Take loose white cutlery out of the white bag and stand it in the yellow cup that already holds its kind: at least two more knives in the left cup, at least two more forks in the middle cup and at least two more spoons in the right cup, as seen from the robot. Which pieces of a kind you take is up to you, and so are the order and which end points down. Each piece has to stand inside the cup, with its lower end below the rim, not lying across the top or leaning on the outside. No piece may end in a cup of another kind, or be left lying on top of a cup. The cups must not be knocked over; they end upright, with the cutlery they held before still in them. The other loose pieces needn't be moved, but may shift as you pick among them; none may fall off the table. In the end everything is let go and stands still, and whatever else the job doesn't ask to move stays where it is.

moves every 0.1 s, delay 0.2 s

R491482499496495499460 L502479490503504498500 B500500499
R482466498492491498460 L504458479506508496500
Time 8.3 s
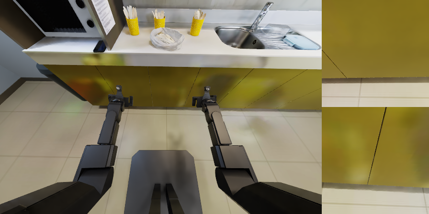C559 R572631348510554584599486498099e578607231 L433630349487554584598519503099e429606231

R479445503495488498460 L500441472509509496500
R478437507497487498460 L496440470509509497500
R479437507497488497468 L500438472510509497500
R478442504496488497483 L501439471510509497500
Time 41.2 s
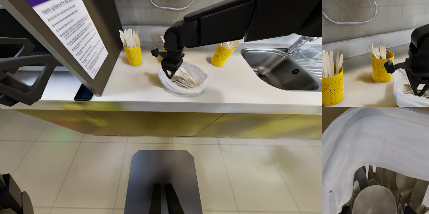C560 R511584344502600503551497586037e574500311 L439527298557496582582500443099e390585208

R499505497
R499504498
R500503498
R500502498
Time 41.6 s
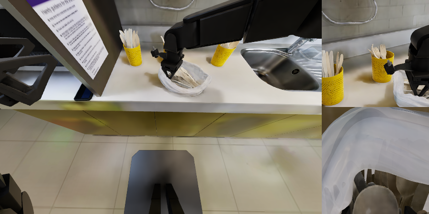C560 R511585344502600503551497586037e573501311 L439527298557496582582500443099e390585208

hold
hold
hold
hold
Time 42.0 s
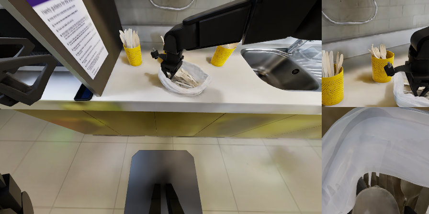C560 R511586343502600502551497586037e573502311 L439527298557496582582500443099e390585208

R500499500500500500495
R500499500501500500495
R500499500501500500490
R500498500500499500490
R500498499500499500490
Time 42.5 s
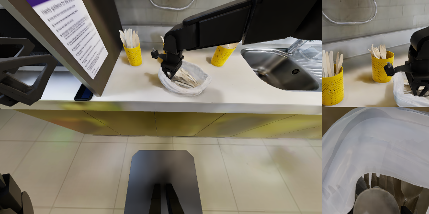C560 R511586344502600502551497586031e573502311 L439527298557496582582500443099e390585208

R500499500500500500495
R500499500500500500495
R500499500500500500495
R500499500500500500505
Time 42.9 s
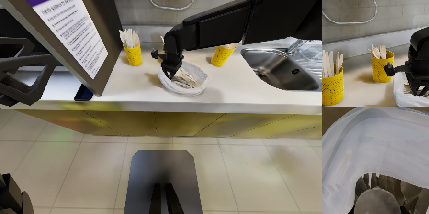C560 R511586344502600503550497586030e573502311 L439527298557496582582500443099e390585208

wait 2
R500494501
R500489501
R501477506
R503469509501500502500
R502453514506502509500
R502440516511505514500
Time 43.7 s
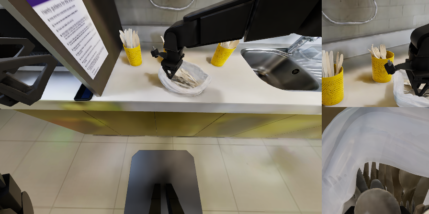C560 R512582343503600502549497587030e574499310 L439527298557496582582500443099e390585208

R519441520513505517500
R529452519512503517500
R537469518510504515500
R537477517509504512500
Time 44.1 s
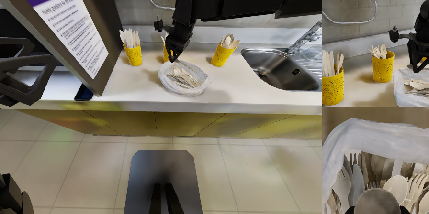C560 R514563350485598515553495585030e585492305 L439527298557496582582500443099e390585208

R532478514508502511500e541510480
R532479515508502511500e538513480
R533482515508503513500
R538489515507504511500
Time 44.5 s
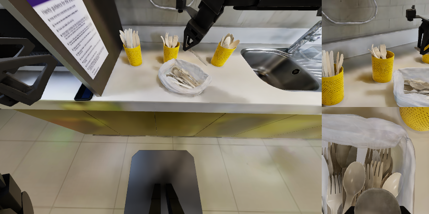C560 R526553356470591528556493583030e601493297 L439527298557496582582500443099e390585208

R528493511504504507500
R528490513505504507500
R531488516507503510500
R544486519507506511500
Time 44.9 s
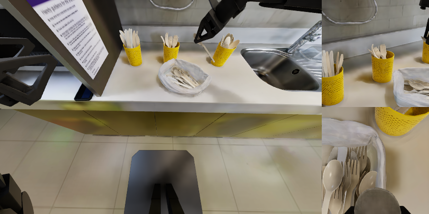C560 R536549360459584536557493582030e613496290 L439527298557496582582500443099e390585208

R540492517504507507500
R535492515504506507500e518515486
R533490515507503510500e518517485
R543489517507505512500
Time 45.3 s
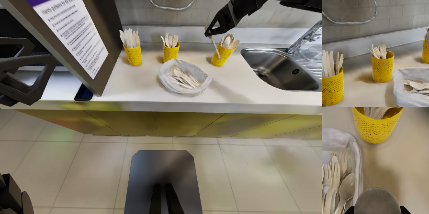C560 R546544364451576543560493580030e620499284 L439527298557496582582500443099e390585208

R543493516504508507500
R539492515505506507500
R536491513507503509500
R548491517506506511500
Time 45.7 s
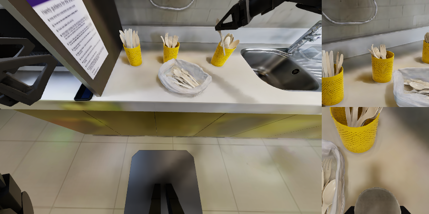C560 R555540368442565550562494579030e625503279 L439527298557496582582500443099e390585208

R544495514504508507500
R542495514504507507500e510513489
R539493512507504509500
R550493516507506512500
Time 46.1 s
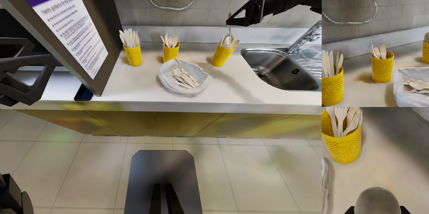C560 R566536371436554555563495577030e628506275 L439527298557496582582500443099e390585208

R545497512504507507500
R542496516504508508500
R534495516506505509500
R537498519505506509500
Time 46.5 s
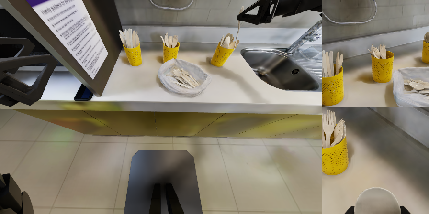C560 R576533375431540561565497576030e630510273 L439527298557496582582500443099e390585208

R531500515504505506500
R521500515504504506500
R514500515504503506500
R512502515502503505500
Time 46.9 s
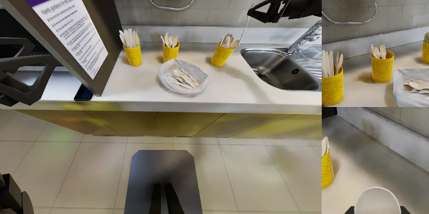C560 R586531379430527566568498573030e630512274 L439527298557496582582500443099e390585208

R512503512502503504500
R512501511502503504500
R512502509501502503500
R511502510502502503500
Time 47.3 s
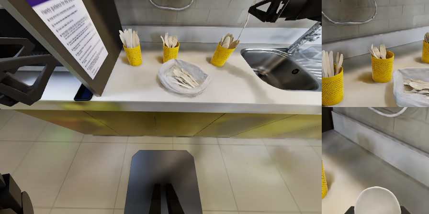C560 R589531383429519568569499572030e628514277 L439527298557496582582500443099e390585208

R511501510502503503500
R510503508501503502500
R507502505
R505503503
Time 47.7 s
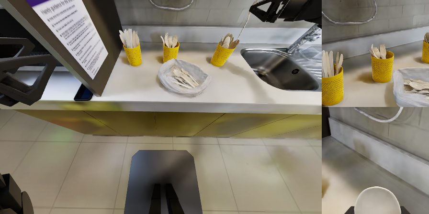C560 R591530386429515569570500572030e627515279 L439527298557496582582500443099e390585208

R504503502
R504503502
R504503502
R503502502
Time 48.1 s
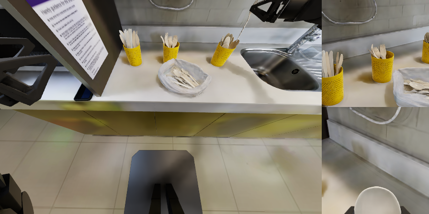C560 R591530386430514570570500571030e627515280 L439527298557496582582500443099e390585208

R502501501
hold
hold
hold
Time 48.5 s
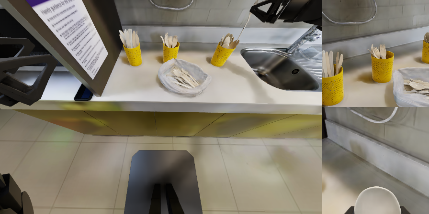C560 R592531387430514570571500570030e626516280 L439527298557496582582500443099e390585208

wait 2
R498507504500500503500
R497513507499500506500
R498525506498500505500
R500527502
R505528499
R505527498
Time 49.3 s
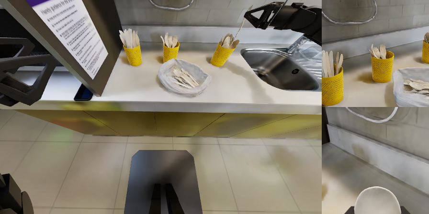C560 R591537388429510570570505571030e624519283 L439527298557496582582500443099e390585208

R504517499
R501515498
R500514499
R500518498
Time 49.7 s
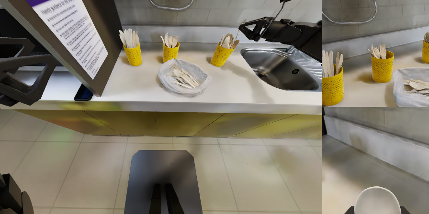C560 R592546388430510570571505570030e624523283 L439527298557496582582500443099e390585208

R500513499
R501509499
R501508499
R501510499
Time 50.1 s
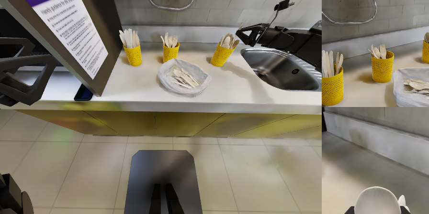C560 R592551387429510570571505570030e624525283 L439527298557496582582500443099e390585208

R500508499
R500507499
R500508499
R500509499
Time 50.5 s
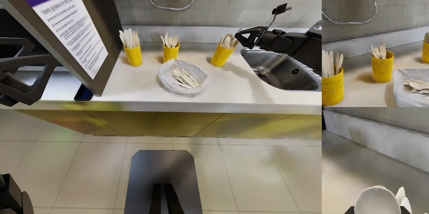C560 R593553387430510570571505570030e624526284 L439527298557496582582500443099e390585208

R501506500500500499514
R500502500500500499510
R500500500500500500506e501504499
Re501504498
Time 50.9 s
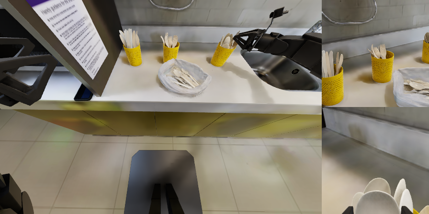C560 R593556387430510570571504570036e623527284 L439527298557496582582500443099e390585208

hold
hold
hold
R500497500
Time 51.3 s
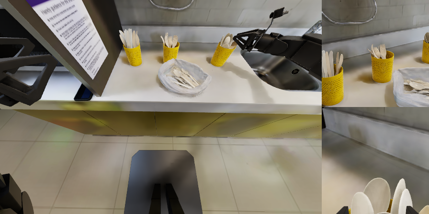C560 R593556387429510570571504571040e624527283 L439527298557496582582500443099e390585208

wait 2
R509497490
R519496481
R528490472496501495500
R534486470491502491500
R522482475494500493500
R498482480495500492500
R479493478490499488500
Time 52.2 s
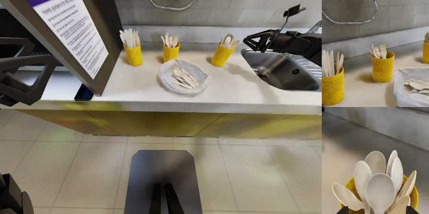C560 R603554378432521570572505569040e630524274 L439527298557496582582500443099e390585209

R460495475489496488500
R458494481491497490500
R461499483494496493500
R463501484494497493500e502499496
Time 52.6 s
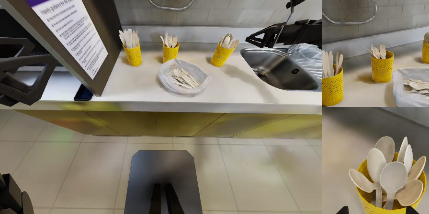C560 R597552373439542567575503566040e635518268 L439527298557496582582500443099e390585209

R465503485492499491500
R462499485493497493500
R458500484493496492500
R456497487493497491500
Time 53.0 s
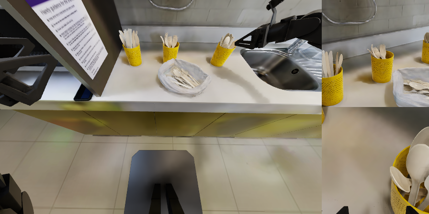C560 R586556369446557562576502565040e635517267 L439527298557496582582500443099e390585208

R453500486493496492500
R453502486493496492500
R456503485492497491500
R458500486493496492500e487500519
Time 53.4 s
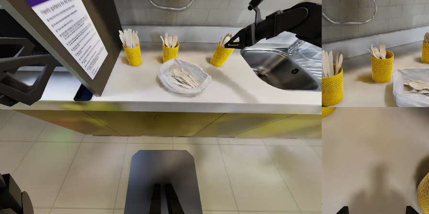C560 R573557365454570555577500564040e632515271 L439527298557496582582500443099e390585208

R456501486493496492500e484501522
R457501488492498492500
R459504486492497492500
R458500487493496492500
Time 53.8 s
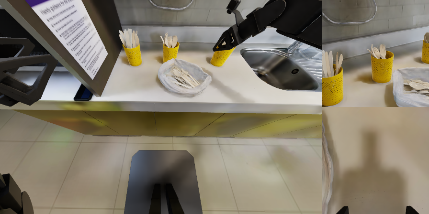C560 R560559362465582545577499563040e626514279 L439527298557496582582500443099e390585208

R460501487492497490500
R463502488493498491500
R460504487493497491500
R463507486491498490500
